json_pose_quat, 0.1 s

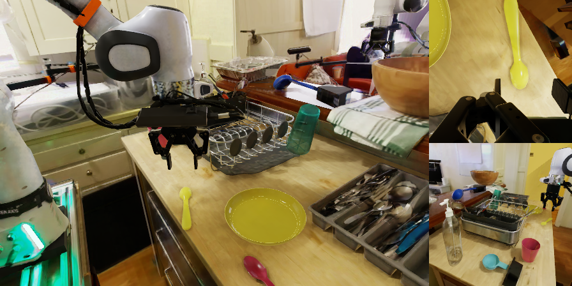R 362 -126 112, -2 3 -100, -85 52 3, 62. Camera 188 -645 427, 41 80 -43, 87 -48 -6
{"arm": {"position": [0.362, -0.126, 0.112], "rotation": [0.000, 0.489, -0.872, -0.017], "gripper": 0.062}}

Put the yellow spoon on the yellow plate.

{"arm": {"position": [0.357, -0.139, 0.098], "rotation": [-0.001, 0.524, -0.852, -0.004]}}
